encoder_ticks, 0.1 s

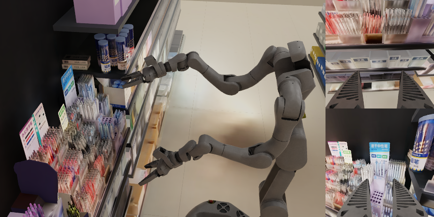R joints -35 -4 -7 -99 4 -60 15, 693 -95 390, 90 33 -29, 34 -94 0, 71. L joints 68 0 1 -102 0 55 -1, 525 224 24, 76 -1 -65, -2 -100 -1, 119. Base. Camera 191 1552 1385, 14 -81 -56, -99 -17 0
1653,2003,1973,926,2092,1370,2217,71,2820,2052,2056,890,2054,2668,2040,119,0,0,2048

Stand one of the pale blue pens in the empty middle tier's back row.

1653,2003,1973,926,2092,1370,2217,70,2820,2052,2056,890,2054,2668,2040,119,10,2,2048
